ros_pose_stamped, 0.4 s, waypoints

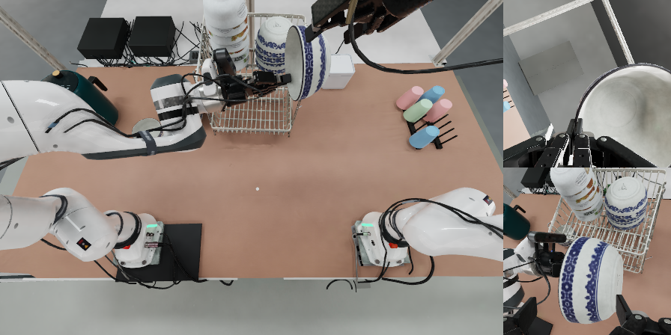R 285 -114 689, 37 41 -83, 32 -90 -30, 89. L 349 -71 532, 8 -98 19, -41 14 90, 5. Camera -55 18 936, 36 1 -93, -1 -100 -2
right_pose: {position: {x: 0.2853, y: -0.1138, z: 0.6891}, orientation: {x: -0.949, y: -0.127, z: -0.220, w: 0.188}}
right_gripper: {position: 0.0889}
left_pose: {position: {x: 0.3491, y: -0.0713, z: 0.5320}, orientation: {x: 0.629, y: -0.104, z: 0.188, w: 0.747}}
left_gripper: {position: 0.0048}

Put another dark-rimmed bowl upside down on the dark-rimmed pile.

right_pose: {position: {x: 0.3015, y: -0.1106, z: 0.6554}, orientation: {x: -0.950, y: -0.119, z: -0.221, w: 0.186}}
right_gripper: {position: 0.0896}
left_pose: {position: {x: 0.3495, y: -0.0714, z: 0.5327}, orientation: {x: 0.629, y: -0.103, z: 0.188, w: 0.747}}
left_gripper: {position: 0.0000}
